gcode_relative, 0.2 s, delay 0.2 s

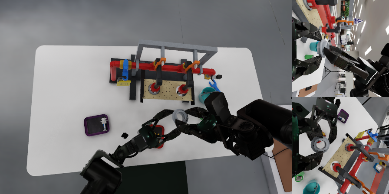R 387 -54 220, 38 34 -86, 58 -81 -6, 48. L 386 -50 194, 45 -90 1, -89 -45 2, 49. Camera 306 191 850, 24 -17 -95, -7 -98 16

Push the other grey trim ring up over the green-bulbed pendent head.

T1 G91 G1 X0.0 Y0.3 Z0.1 A0.0 B0.0 C0.0 S61.0
T2 G91 G1 X-0.1 Y-0.1 Z0.4 A0.0 B0.0 C0.0 S28.3
